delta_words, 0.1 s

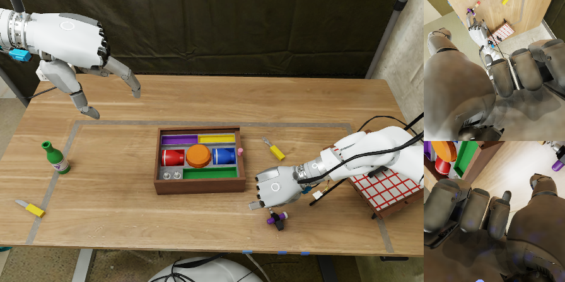R 143 782 368, -9 93 36, 100 9 1, 36, tips -66 -142 228, -62 -189 229, -31 -147 129, -10 -149 125, 9 -156 118. L -176 404 388, 26 97 -1, 88 -24 41, 68, tips -60 126 220, -59 207 221, -20 149 122, 1 151 118, 20 157 110. Camera 889, 0 80 59, 100 0 0

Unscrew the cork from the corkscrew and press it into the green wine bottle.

R right 24 down 11 near 15 ccw 7 close 1m500500500l500500500 L open 3t500500500i500500500m500500500
